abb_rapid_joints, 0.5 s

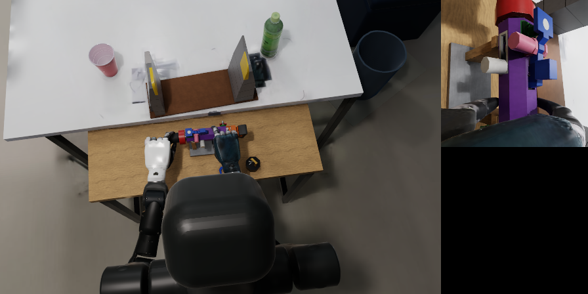R joints -8 9 19 0 -90 16 -6, 450 -19 61, 66 46 -60, 68 -3 73, 41, tips -20 93 158, -25 154 172, -25 101 110, -42 106 103, -57 111 98. L joints -6 6 -13 -10 92 7 -3, 451 113 63, 68 -40 -62, 66 -4 75, 31, tips 7 92 165, 4 137 180, 26 102 112, 42 102 104, 58 110 101. Camera 7 -12 1219, 32 -2 -95, -11 -99 -1
T_ROB_R: MoveAbsJ [-7.6,9.4,19.4,-0.2,-90.2,15.6,-5.5], vmax, fine, tool0;
T_ROB_R: g_MoveTo 40.8;
T_ROB_R: Set_thumb [-19.7,92.5,157.6];
T_ROB_R: Set_index [-25.0,153.6,172.4];
T_ROB_R: Set_middle [-24.8,100.7,109.6];
T_ROB_R: Set_ring [-41.7,105.6,103.0];
T_ROB_R: Set_little [-57.1,111.3,97.9];
T_ROB_L: MoveAbsJ [-5.6,5.9,-12.8,-10.2,92.2,7.3,-3.2], vmax, fine, tool0;
T_ROB_L: g_MoveTo 31.2;
T_ROB_L: Set_thumb [6.6,92.0,164.9];
T_ROB_L: Set_index [3.6,137.2,180.4];
T_ROB_L: Set_middle [26.0,101.9,112.2];
T_ROB_L: Set_ring [42.1,102.5,103.6];
T_ROB_L: Set_little [57.8,109.6,101.0];

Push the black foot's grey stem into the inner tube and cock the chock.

T_ROB_R: MoveAbsJ [-7.4,8.0,19.1,-1.3,-88.3,14.0,-4.6], vmax, fine, tool0;
T_ROB_R: g_MoveTo 0.0;
T_ROB_R: Set_thumb [-19.4,92.4,157.6];
T_ROB_R: Set_index [-25.0,153.7,172.5];
T_ROB_L: MoveAbsJ [-5.4,7.9,-12.3,-10.2,89.6,5.5,-2.3], vmax, fine, tool0;
T_ROB_L: g_MoveTo 0.0;
T_ROB_L: Set_thumb [6.6,91.7,165.0];
T_ROB_L: Set_index [3.6,137.2,180.5];
